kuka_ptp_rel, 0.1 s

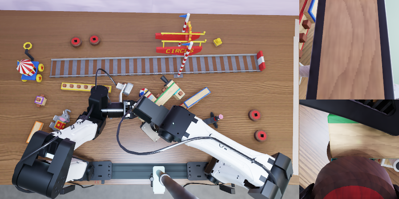R joints 56 82 68 -63 3 11, 166 -9 176, 17 18 -97, 72 -70 0, 51. L joints -19 87 21 38 66 -54, 223 16 147, 6 -98 -18, -17 -19 97, 31. Camera 40 21 912, 28 -2 -96, 0 -100 2

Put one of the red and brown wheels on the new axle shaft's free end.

R: GRIP(8.9)
L: GRIP(0.0)
